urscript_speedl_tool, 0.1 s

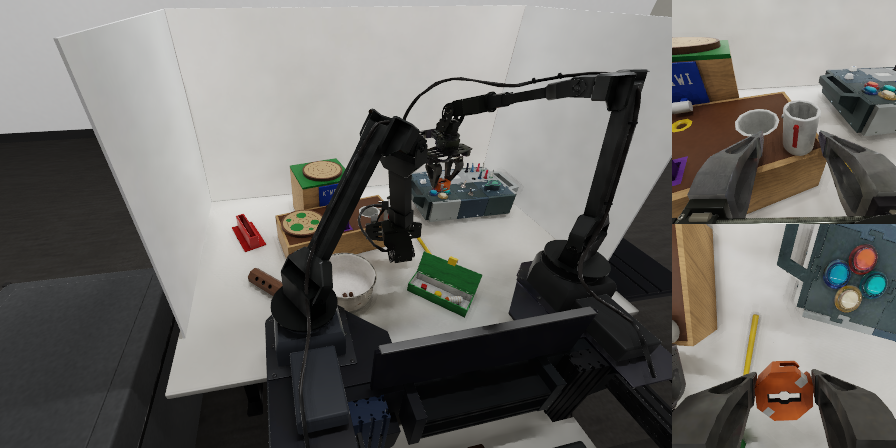R 313 477 860, 0 100 0, 91 0 42, 44. L 155 553 785, -2 18 98, 100 0 2, 60. Camera 664, 0 59 81, 100 0 0

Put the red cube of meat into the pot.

speedl(in_tool([0.000, 0.000, 0.000, 0.00, 0.00, 0.00]), a=5) # right
rq_move(255) # right
speedl(in_tool([-0.015, -0.006, -0.073, -0.24, -0.39, -0.08]), a=5) # left
rq_move(34) # left
